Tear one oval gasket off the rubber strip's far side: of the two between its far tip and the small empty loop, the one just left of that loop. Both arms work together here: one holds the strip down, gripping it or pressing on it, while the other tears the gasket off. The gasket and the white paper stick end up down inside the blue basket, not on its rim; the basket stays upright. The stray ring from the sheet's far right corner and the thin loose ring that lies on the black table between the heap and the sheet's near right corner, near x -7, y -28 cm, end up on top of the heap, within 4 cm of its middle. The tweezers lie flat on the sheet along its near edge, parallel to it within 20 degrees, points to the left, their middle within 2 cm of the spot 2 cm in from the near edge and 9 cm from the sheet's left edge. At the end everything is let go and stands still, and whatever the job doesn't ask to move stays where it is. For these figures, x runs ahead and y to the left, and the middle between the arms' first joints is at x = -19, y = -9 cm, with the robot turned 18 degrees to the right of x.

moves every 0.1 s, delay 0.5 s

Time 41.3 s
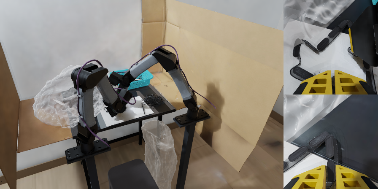C533 R460699536466589532567499574007 L458697516470557577582474551000

R510470518503500498493 L498510492494502502500
R510471518504501498493 L498510492494502502500
R510471518506501498493 L498510492494502502500
R509471518507502499493 L498510492494501502500
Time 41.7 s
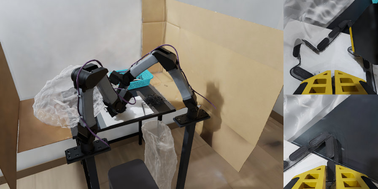C533 R460699536465590528567503575007 L458697516470557577582474551000

R508471518507502499493 L498510492494502502500
R508471518507502499493 L498510492494501502500
R508471518507502499493 L498510492494501502500
R507472518507502500493 L497510492494501502500
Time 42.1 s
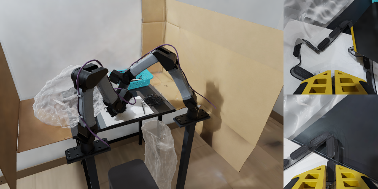C533 R460699536466591524565505575007 L458697516470557577582474551000

R504474517507502501493 L496510492495501503500
R496480511505502504493 L497509493495501503500
R484486498503499507493 L497509493495501503500
R480490491500498508493 L497509493495501502500
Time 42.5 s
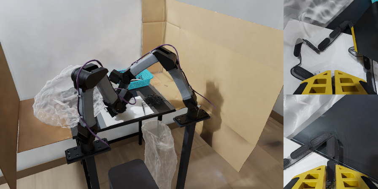C533 R461698536467591523565504576007 L458697516471557577582473551000

R481492491500498508493 L496509493495501502500
R483493493500498507493 L497509493495501502500
R487495497499499506493 L497509493495501503500
R491496499499500505493 L497509493495501503500
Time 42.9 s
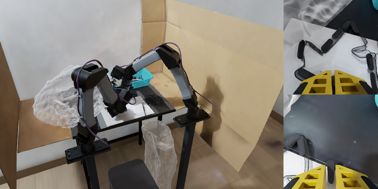C533 R468694543475592530568495573007 L458697515471557576582474551000

R494498499499500503493 L497509493495501502500
R497499499 L497509493495501502500
L497509493495501502500
L496509493495501502500
